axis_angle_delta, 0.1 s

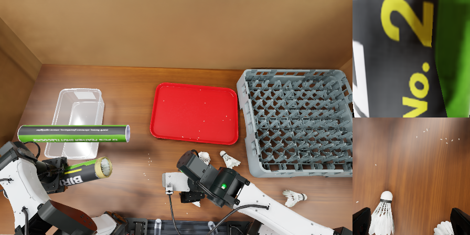R 156 29 173, 9 42 -90, 99 8 13, 74. L 162 449 135, 0 -7 -100, 98 19 -1, 68. Camera 75 54 891, 41 0 -91, 3 -100 1

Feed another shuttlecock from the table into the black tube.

right position: -1.7 -3.3 -1.2; rotation: 0.23 0.61 -0.76 6.6
left position: 0.0 0.0 0.0; gripper: 2.7
